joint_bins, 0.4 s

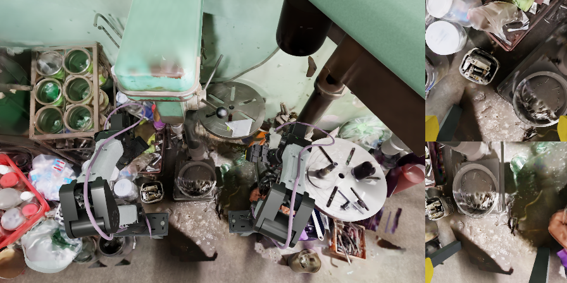R joints -26 71 45 -58 -26 -16, 215 -244 470, 28 36 -89, -9 -91 -39, 94. L joints 6 77 47 -46 -4 -36, 254 258 449, 23 10 -97, 66 -74 8, 83. Camera -124 -40 1289, 46 -2 -89, -3 -100 1

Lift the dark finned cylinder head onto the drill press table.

138 175 77 208 100 138 255 114 189 88 206 121 39 223
